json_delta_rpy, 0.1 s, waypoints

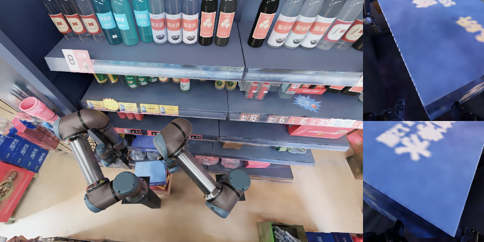R 439 191 -511, 92 39 -7, -15 49 86, 71. L 461 416 -508, 78 -61 -12, 19 42 -88, 70. Camera -196 -11 729, 55 1 -83, -2 -100 -2

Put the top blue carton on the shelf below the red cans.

{"right": {"position": {"x": 0.1, "y": 6.0, "z": -4.0}, "rotation": {"roll": 0.6, "pitch": -0.4, "yaw": 1.2}, "grip": 0.80}, "left": {"position": {"x": -2.1, "y": -4.0, "z": -6.0}, "rotation": {"roll": -0.2, "pitch": 0.0, "yaw": -0.9}}}
